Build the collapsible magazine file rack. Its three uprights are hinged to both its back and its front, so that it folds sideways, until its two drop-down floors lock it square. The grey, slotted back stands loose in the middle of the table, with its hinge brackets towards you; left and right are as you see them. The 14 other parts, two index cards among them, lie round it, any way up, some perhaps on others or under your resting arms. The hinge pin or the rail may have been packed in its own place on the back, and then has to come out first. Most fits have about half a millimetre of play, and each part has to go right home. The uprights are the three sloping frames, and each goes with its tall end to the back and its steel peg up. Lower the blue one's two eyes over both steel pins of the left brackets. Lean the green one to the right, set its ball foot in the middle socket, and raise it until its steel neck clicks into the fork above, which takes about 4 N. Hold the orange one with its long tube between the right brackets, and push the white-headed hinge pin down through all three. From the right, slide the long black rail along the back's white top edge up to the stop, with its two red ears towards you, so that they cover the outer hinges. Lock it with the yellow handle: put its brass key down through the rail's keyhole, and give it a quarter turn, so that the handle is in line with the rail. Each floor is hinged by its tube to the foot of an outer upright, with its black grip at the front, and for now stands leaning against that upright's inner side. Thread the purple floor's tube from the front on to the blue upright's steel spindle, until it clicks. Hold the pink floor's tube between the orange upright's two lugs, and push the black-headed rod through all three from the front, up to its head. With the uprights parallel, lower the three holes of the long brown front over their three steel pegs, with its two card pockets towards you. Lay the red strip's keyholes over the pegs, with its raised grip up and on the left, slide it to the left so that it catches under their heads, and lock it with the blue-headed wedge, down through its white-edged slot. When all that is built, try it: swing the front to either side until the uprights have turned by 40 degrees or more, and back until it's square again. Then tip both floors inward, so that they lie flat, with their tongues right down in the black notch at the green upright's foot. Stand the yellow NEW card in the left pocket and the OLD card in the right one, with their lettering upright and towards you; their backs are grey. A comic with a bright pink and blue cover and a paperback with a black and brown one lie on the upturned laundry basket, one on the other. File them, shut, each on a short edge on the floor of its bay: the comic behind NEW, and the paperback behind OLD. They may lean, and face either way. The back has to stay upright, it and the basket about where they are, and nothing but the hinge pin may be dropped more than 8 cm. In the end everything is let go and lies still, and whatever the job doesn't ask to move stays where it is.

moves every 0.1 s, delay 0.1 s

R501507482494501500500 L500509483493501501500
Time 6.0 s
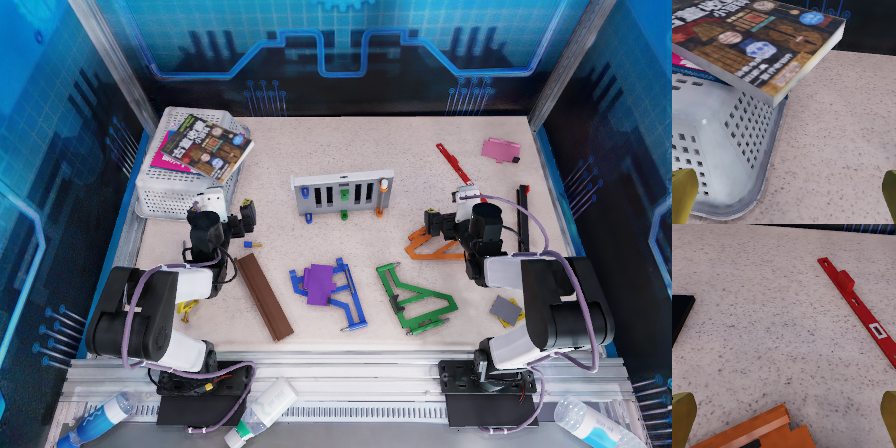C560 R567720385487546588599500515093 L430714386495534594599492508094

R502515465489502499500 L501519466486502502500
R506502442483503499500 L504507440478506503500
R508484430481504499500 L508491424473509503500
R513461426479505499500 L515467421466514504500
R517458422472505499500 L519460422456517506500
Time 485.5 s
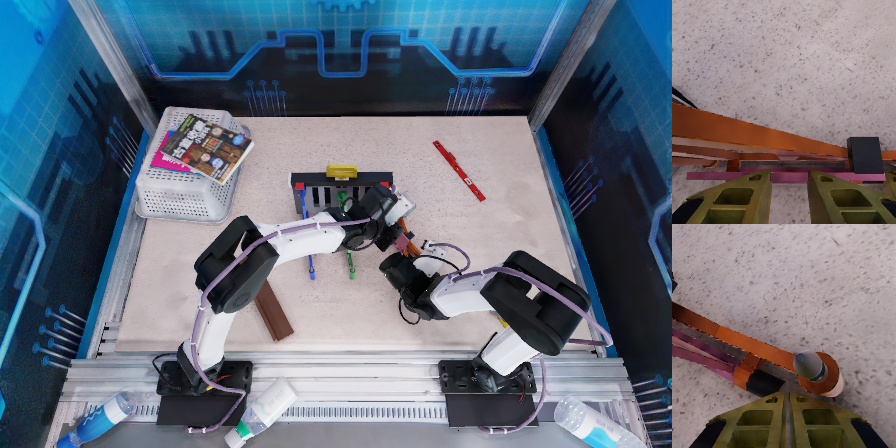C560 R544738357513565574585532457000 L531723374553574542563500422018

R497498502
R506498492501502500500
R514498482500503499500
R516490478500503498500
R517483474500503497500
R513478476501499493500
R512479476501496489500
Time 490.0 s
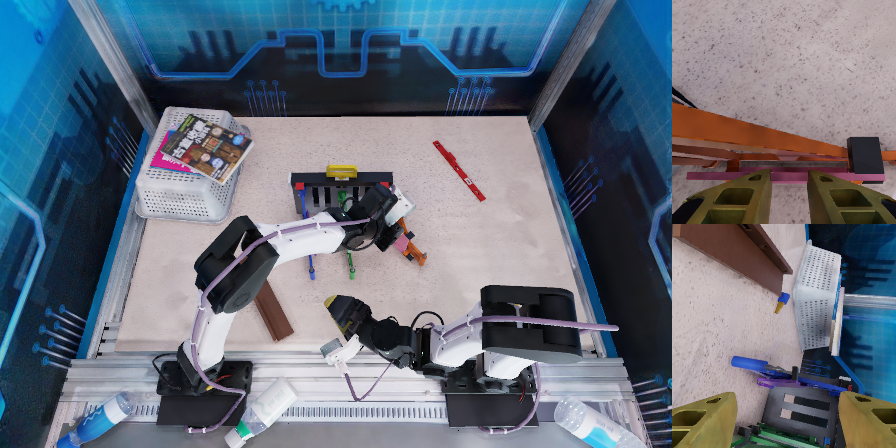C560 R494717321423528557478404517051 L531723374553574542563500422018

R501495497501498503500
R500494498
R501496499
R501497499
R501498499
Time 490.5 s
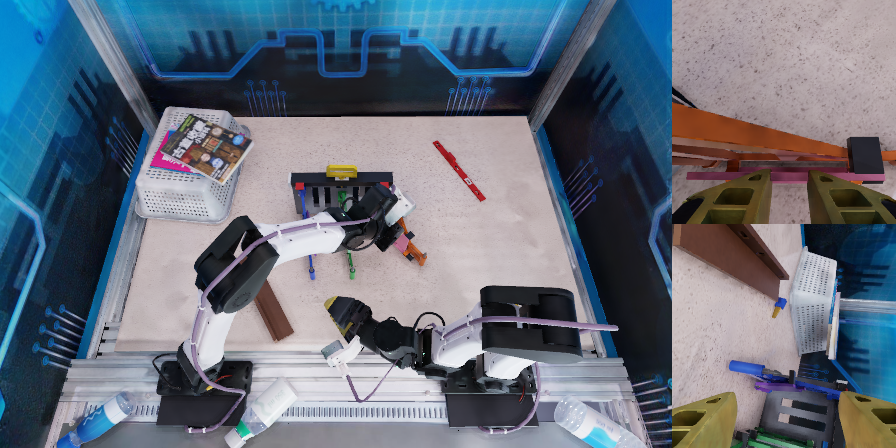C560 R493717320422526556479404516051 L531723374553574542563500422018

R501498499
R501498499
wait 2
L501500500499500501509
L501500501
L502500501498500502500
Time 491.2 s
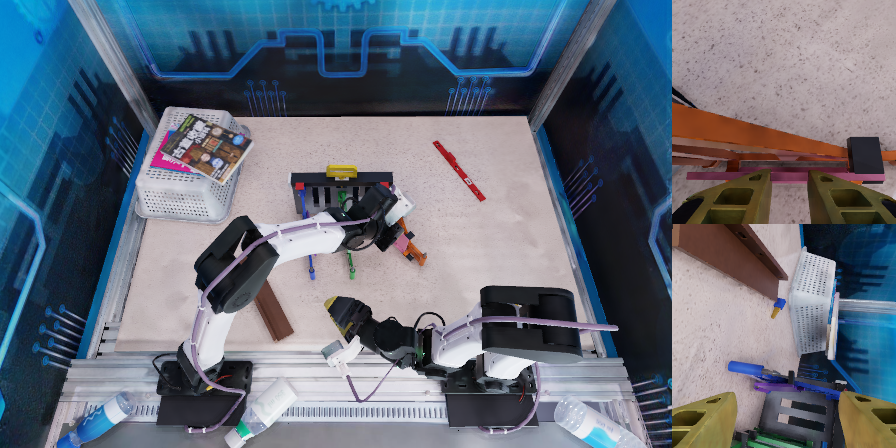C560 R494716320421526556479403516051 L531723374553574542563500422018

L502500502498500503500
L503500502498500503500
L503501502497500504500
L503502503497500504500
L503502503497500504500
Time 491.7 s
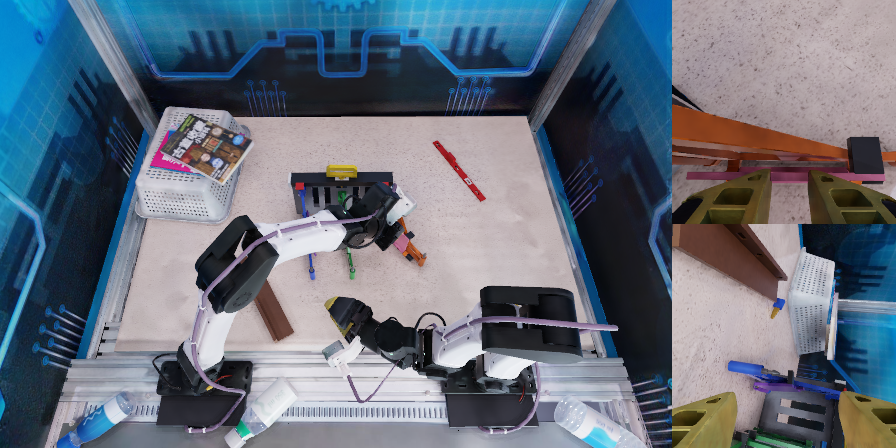C560 R494716320421526556480403516051 L531722374551576541563500422018

L503502503498500503500
L503501503498500503500
L503502503498500503500
L503502503498500502500
L503502502
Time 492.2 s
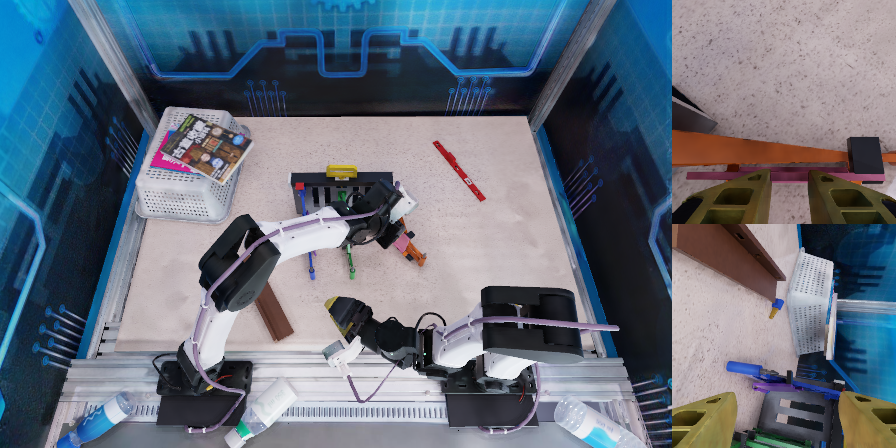C560 R494716320421525556480403516051 L531722374549578539563500422018

L502501502
L503501502
L502501502
L503502502
L502502502
L502501502
L503501502
L503501502
L503501502
L502501502
L502501502
L502501502
L502501502
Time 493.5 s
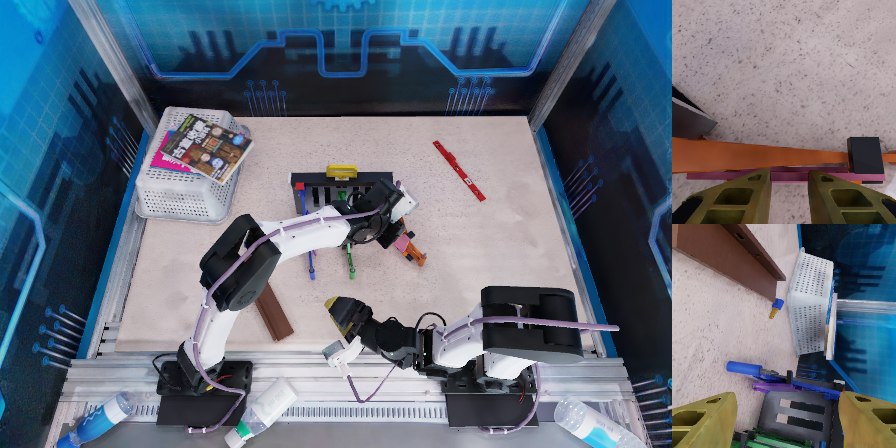C560 R494716320421525556480403516051 L531722374549578539563500422018

L502501502
L502501502
L502501502
L502501501
hold
hold
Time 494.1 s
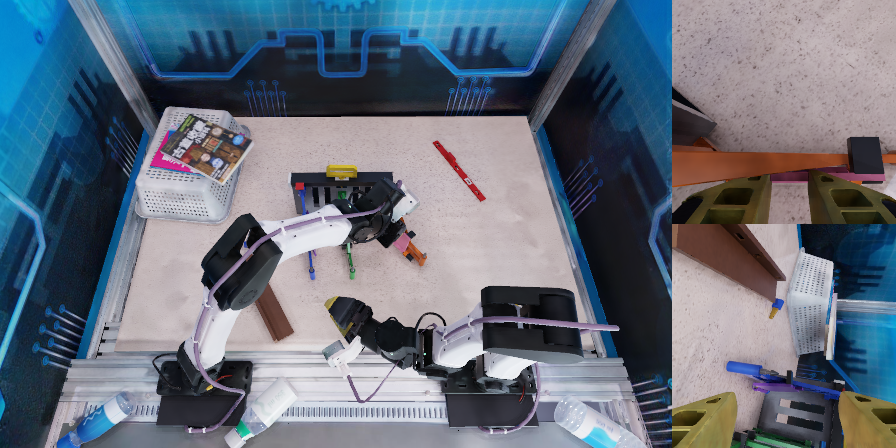C560 R494716320421525556480403516051 L532722375548578539563500422018

hold
R499504502491508503488 L500501501500500500519
R498508503482516507488 L501500501500500500519
R491510501471525514493 L500502500500500501511
R485509501464533519500 L499504499
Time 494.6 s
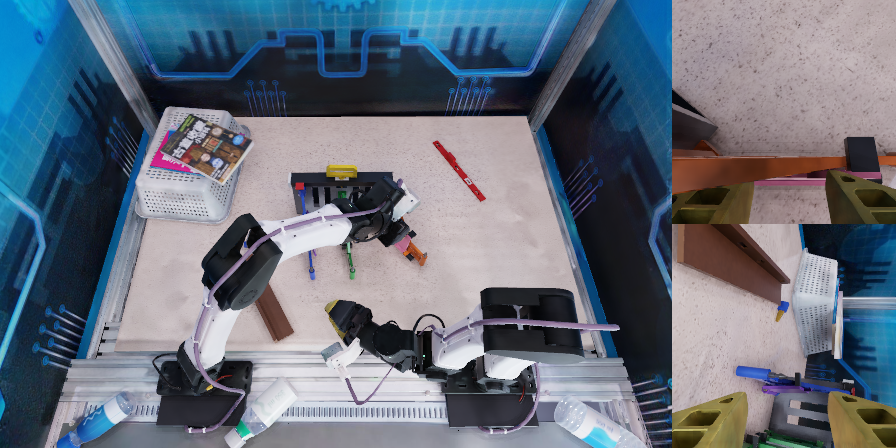C560 R490716317423528558491406533039 L532721375549578539563499422036

R481511499460537521500 L498505499
R483519498459538520500 L498506499
R486523497460538518500 L498506498
R488525497461538517500 L497507498
R488525496462538517500 L492504494498500502500
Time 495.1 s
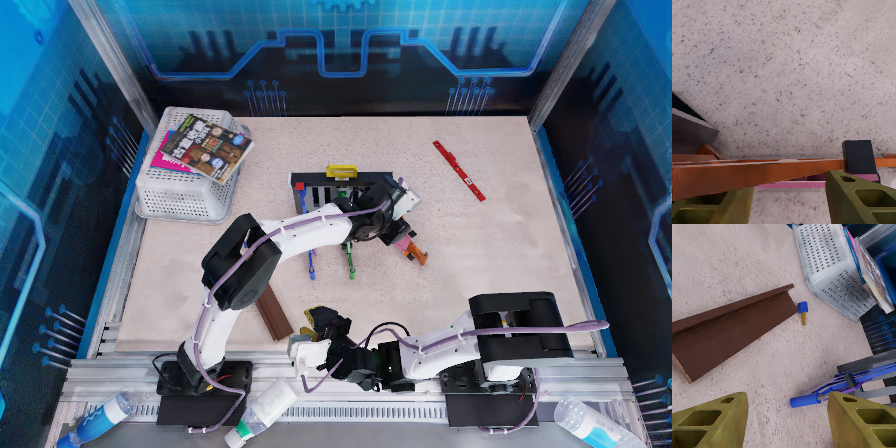C560 R478715312434538565531434569039 L533721375549577540563499422036

R489525495462539516500 L487499490498500503500
R490527494463540513500 L483494486498500503500
R491529493464540511500 L480490483497500503500
R491530496467539508500 L478483482498499503500
R491532498470537504500 L481475484500498501500
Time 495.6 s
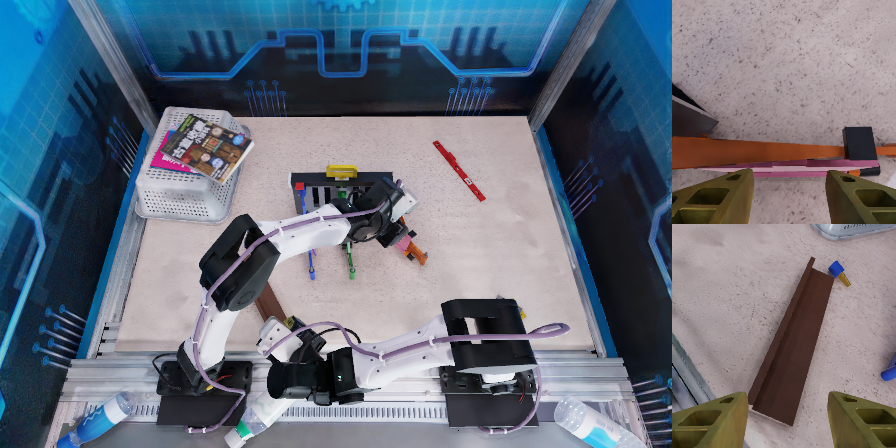C560 R464716307449555566571484568039 L530720373548579538563499422036

R492537504476530500500 L488473481503496497500
R494540511482524497500 L494475476504494496500
R503541517491516493500 L511491459506495494500
R507537524497511491500 L528501448507496491500
R509527521500507491500 L536509451507498491500
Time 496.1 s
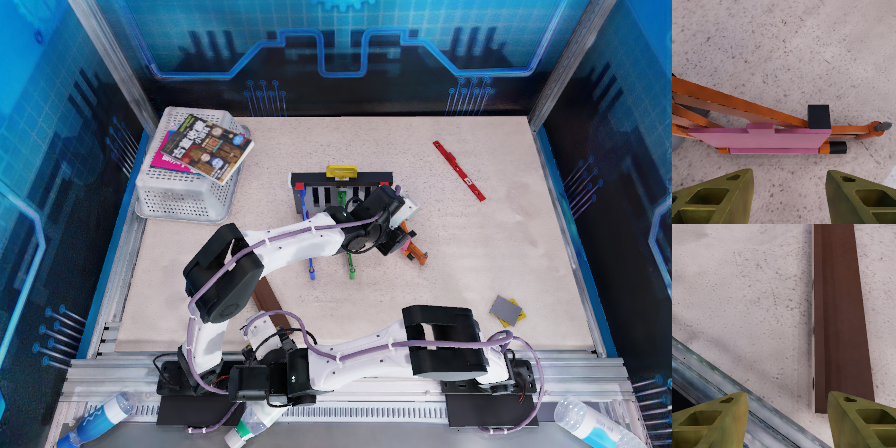C560 R457725307460568562586503552039 L533717361550576541563500423036

R508518515501505493500 L537509463506499491500
R507514511502504494500 L525509491505498493490
R506513510502503494500 L512521509503497498490
R506513510502503494500 L500520514501496501494
R506513510502503494500 L497510512501496501500
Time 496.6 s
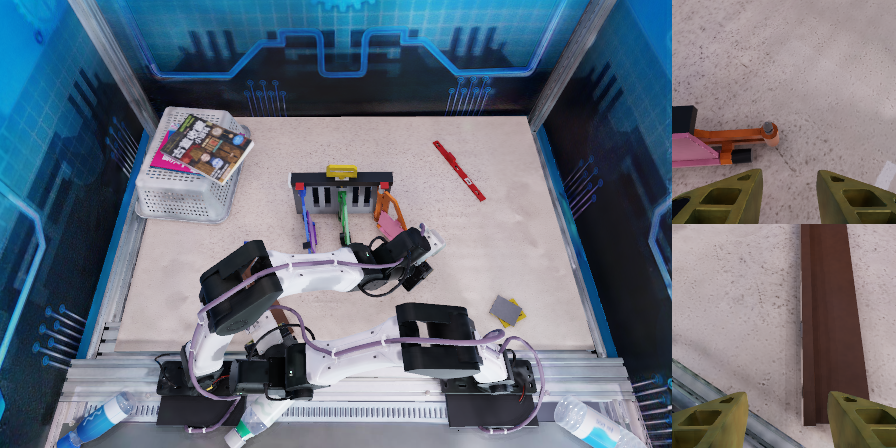C560 R457726309461569562586503551039 L544724350555573540559499419027

R506513510502503494500 L497498511502496499500
R506513510502503494500 L498496509503496498500
R506511509502503494500 L497497509502496499500
R506507507502503495500 L496498508502496499500
R505502505502502497500 L496499508502496499500
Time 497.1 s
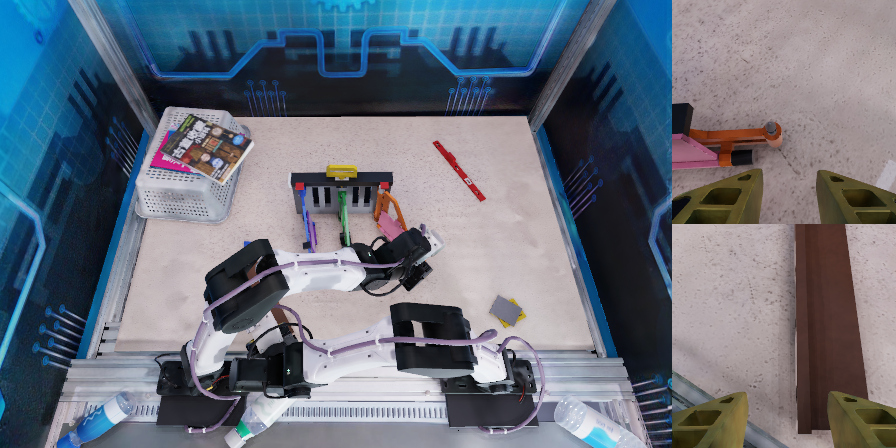C560 R458730310465570562587499550039 L544723350556573540559498420027

R503499503502502498500 L496499508502496499500
R503499503502502498500 L496499508502496499500
R503499503502502498500 L496499508502496500500
R504500503502502498500 L495499508502496500500
R505501503502502498500 L496499507502497500500
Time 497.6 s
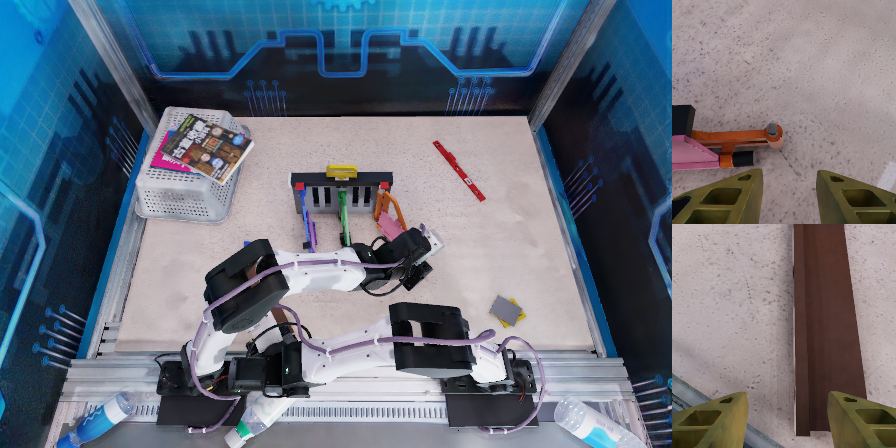C560 R458729310465570562587499549039 L544723351556572541560499420027

R504501503502501498500 L496500506
R504501503502501498500 L496500506
R504501503502501498500 L496500506
R504501503502501498500 L496500506
R504501503502501498500 L496500506
R504501503502501498500 L496500505
R504501503 L497501504
R504501503 L497501503
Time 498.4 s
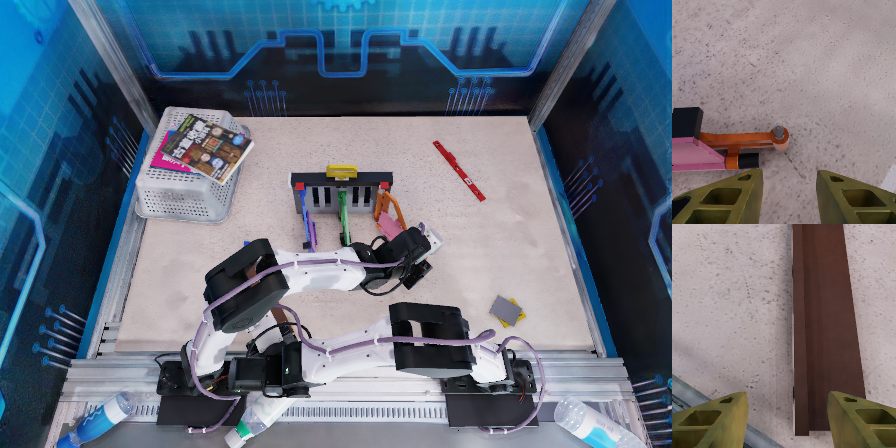C560 R458729310466570563587499549039 L544723352555572542561500421027

R503500503 L497501502
R502500502 L497501502
R502500502 L497501502
R502500502 L497502502
R502500502 L497502502
R502500502 L497501501
R502500502 L497502501
R502500502 L497502501
R502500502 L497502501
R502500502 L497502501
L497502501
L497502501
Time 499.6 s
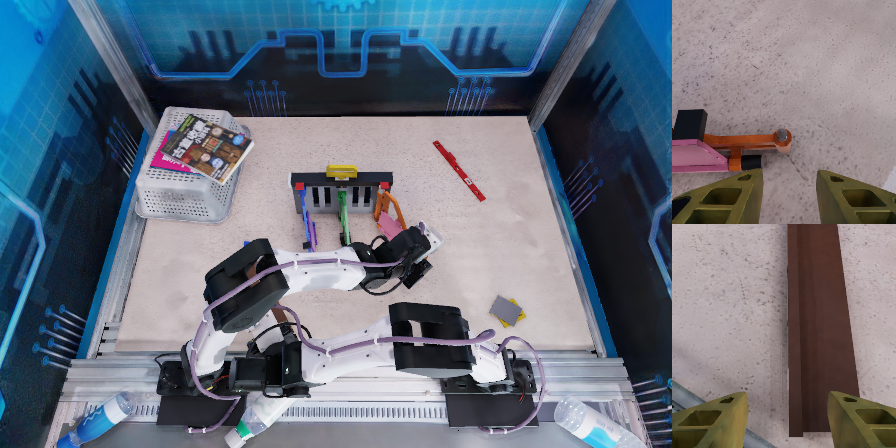C560 R459729311467569564587498549039 L544722352555571543561500421027

L497502500
L497502500
L498502499
L498502499
L498502499
L498502499
L498502499
L498502499
L498502499
L499501499
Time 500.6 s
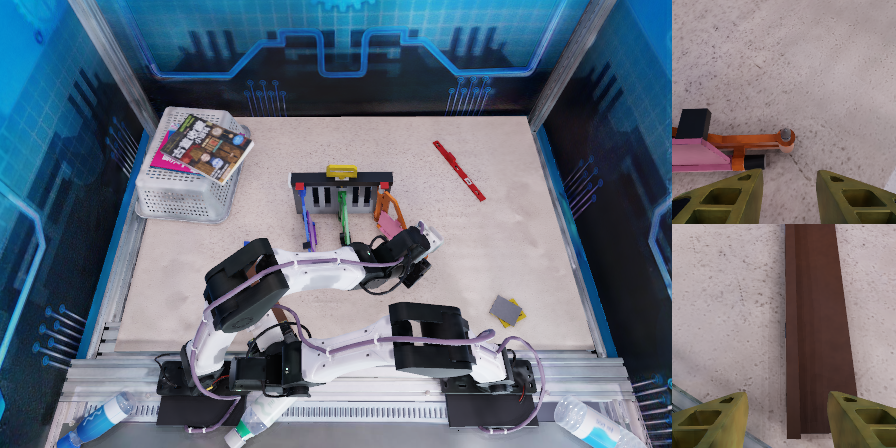C560 R459729311467569564587497548039 L544723352555572543562500421027

hold
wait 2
R509488501509497493500
R518475502518494486500
R526461498528488481512
R529448494534483479512
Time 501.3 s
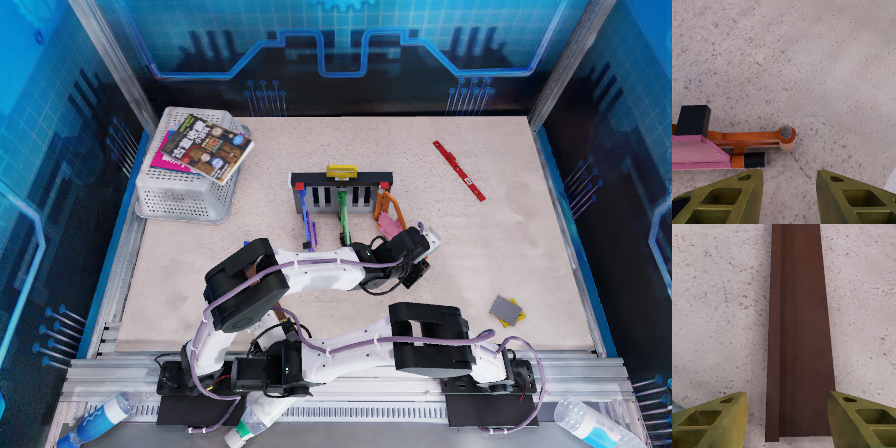C560 R463728313472565571585482549044 L544723352555572543562500421027

R527452490535477475507
R520458492535475472500
R508468496533476468500
R496474496530476466500
R488473493529476466500
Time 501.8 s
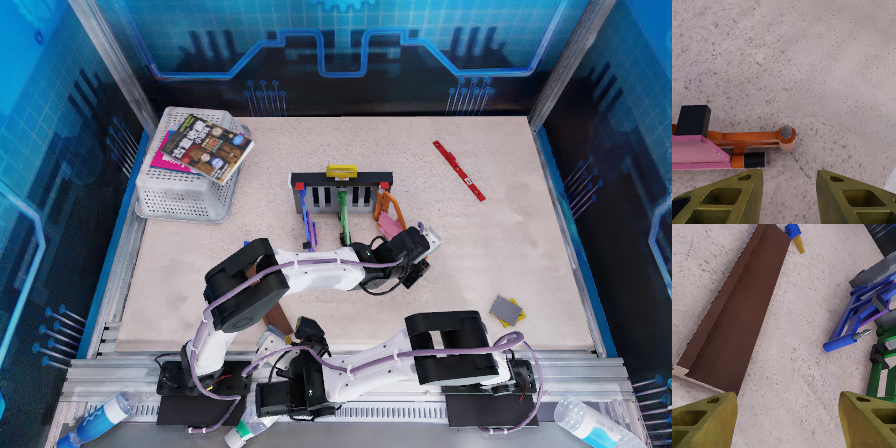C560 R473721311472546584549431554050 L544723352555572543562500421027

R487475490529476465500
R490478488527478466500
R490479487525480469500
R490481488520483476500
R491483488516486481500
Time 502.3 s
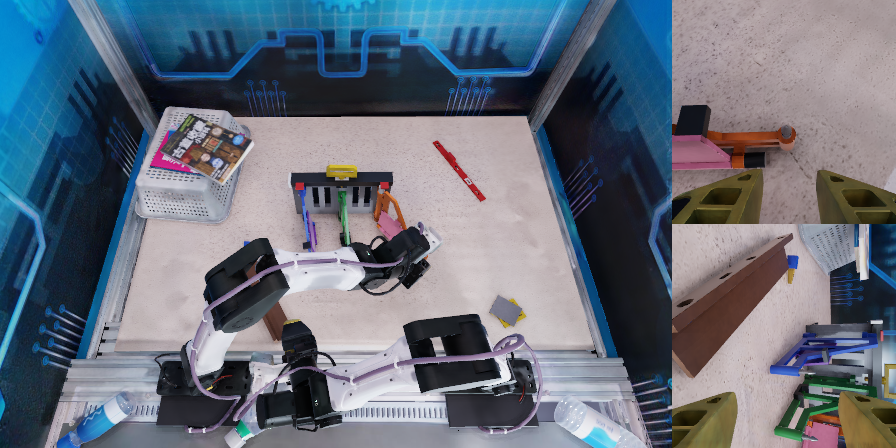C560 R472719309466533588493406532050 L544723352555572543562500421027

R490482489511489488500
R490482490508491494500
R491483491505494499500
R493483492502496503500
R492482492500497506500
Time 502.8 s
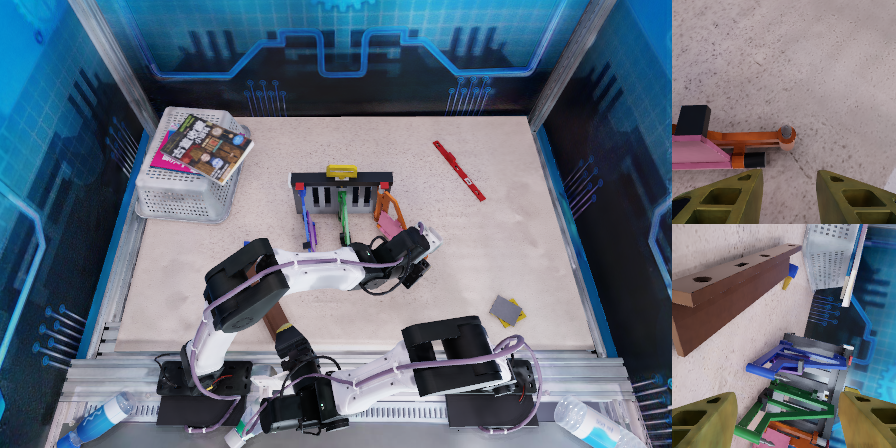C560 R471719308464530588477405523050 L544723352555572543562500421027

R492482492500498507500
R493483492499498508500
R493483492499498508500
R493483492499498508500
R493483492499498508500
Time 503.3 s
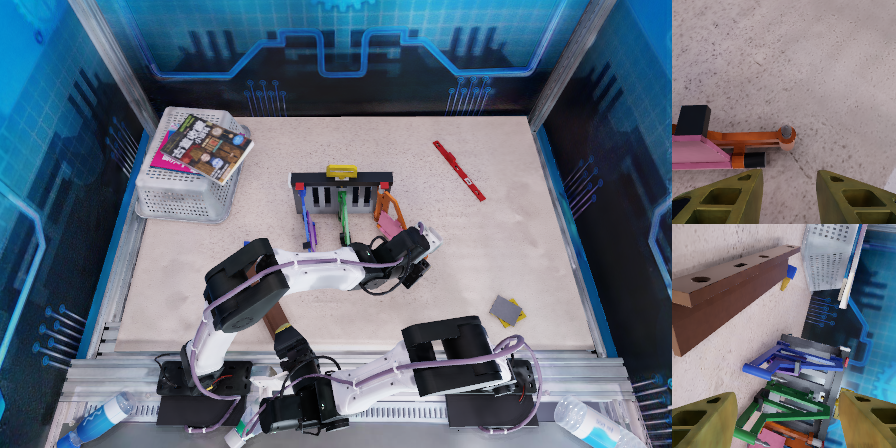C560 R471719308464530588476405522050 L544723352555572543562500421027

R494483492499499508500
R494484492499499508500
R494484492499499508500
R494484492498499508500
R494484492498498508500
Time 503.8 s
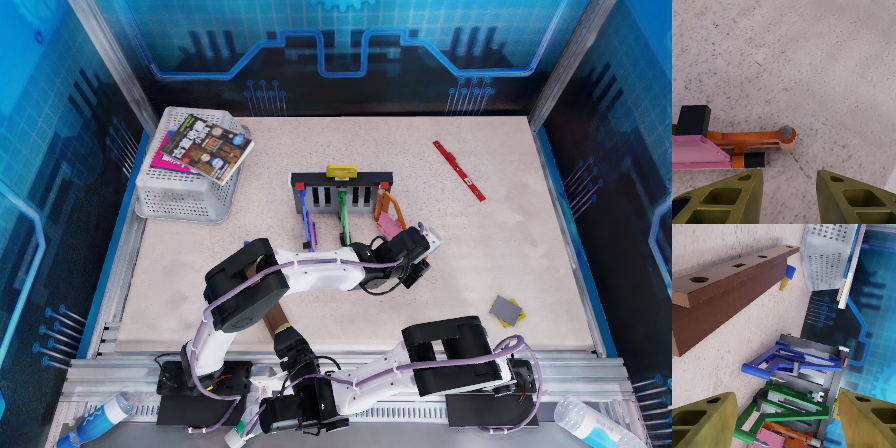C560 R471719308464529588476405522050 L544723352555572543562500421027

R494484492498498508500
R494484492498498508500
R493484492498498508500
R493484492498498508500
R494485493498499508500
R495485494498499507500
R495485494499499507500
R495485494499499507500
R495485494498499507500
R495485495498499507500
R495485495499499507500
R495485495499499507500
R493477493498499511500
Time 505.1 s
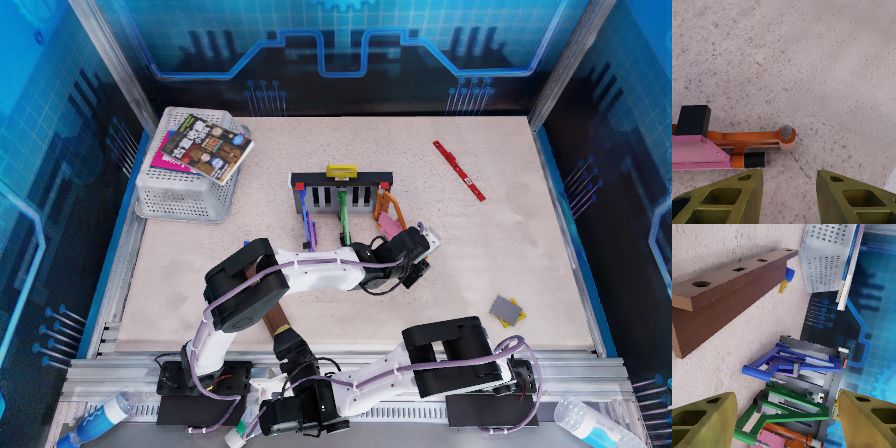C560 R471718307463529588477405522050 L544723352555572543562500421027

R491469491497498514500
R491470491497498513500
R492474493498499511500
R494482494498499508500
R495485495499499507500
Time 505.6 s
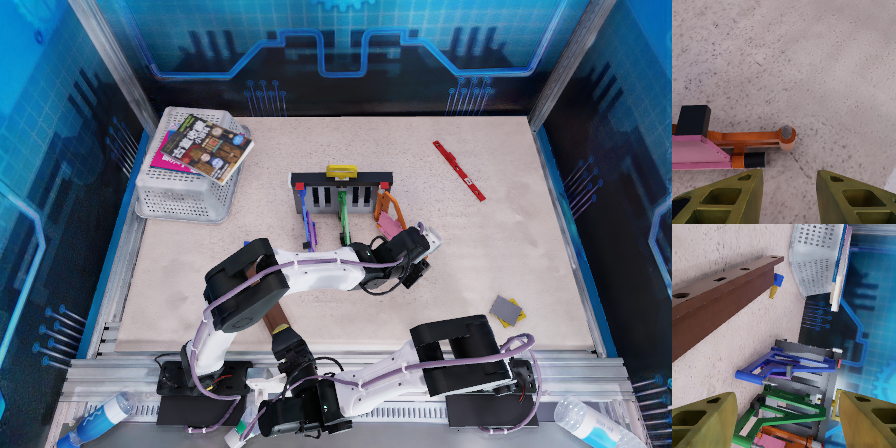C560 R470714306461528588482404523050 L544723352555572543562500421027

R495486495499499507500
R495485495499499507500
R495486495499499507500
R495486495499499506500
R496486495499499506500
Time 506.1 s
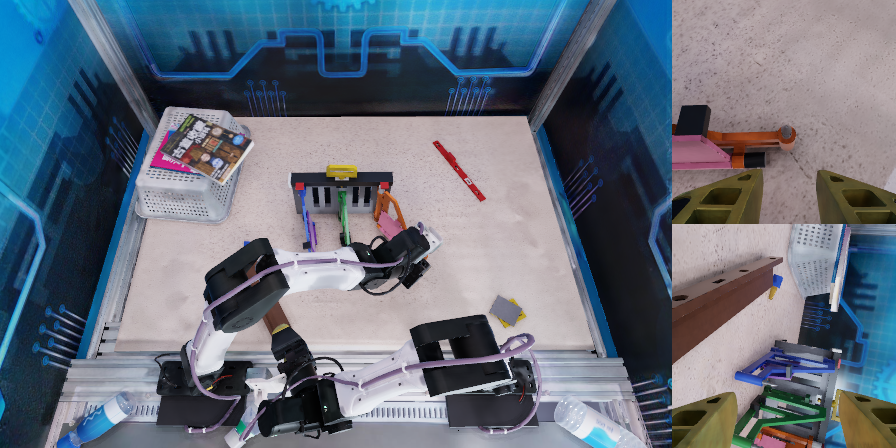C560 R469714306460528587483404523050 L544723352555572543562500421027

R496486495499499506500
R496487495499499506500
R496486495499499506500
R496486495499499506500
R496486495499499506500
R496487495499499506500
R496486495499499506500
R496487496499499505500
R497488497499500505500
R497489497499500505500
R497489497499500505500
R497489497499500505500
R497489497499500505500
R497489497499500505500
R497489497499500505500
